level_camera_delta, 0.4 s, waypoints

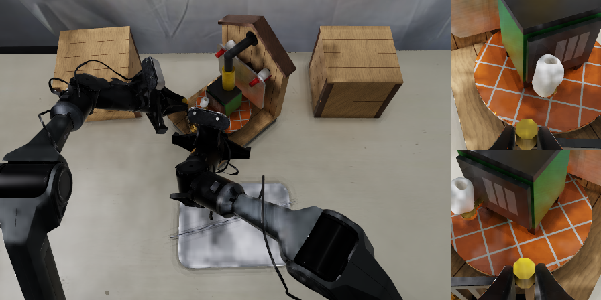R -24 733 411, 16 59 79, 98 2 -21, 12. L -110 732 487, 78 57 25, 31 0 -95, 11. Camera 852, -1 89 45, 100 1 0

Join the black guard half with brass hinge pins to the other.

R501502499500501500516 L500500500500500500516
